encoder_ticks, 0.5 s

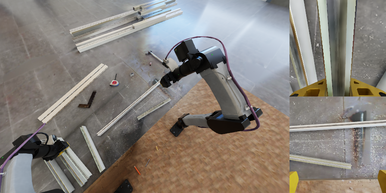R joints -13 77 97 -84 -5 -11, 269 -361 314, 44 -1 -90, -3 -100 0, 92. L joints 11 129 112 -71 -2 1, 437 400 84, 3 5 -100, 18 -98 -4, 18. Camera 128 -32 729, 32 -30 -90, -68 -74 0
1895,2922,3151,1090,1989,1923,92,2172,3516,3325,1239,2022,2055,18

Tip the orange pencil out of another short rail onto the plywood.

1895,2922,3151,1090,1989,1923,93,2179,3557,3245,1331,2045,2084,0
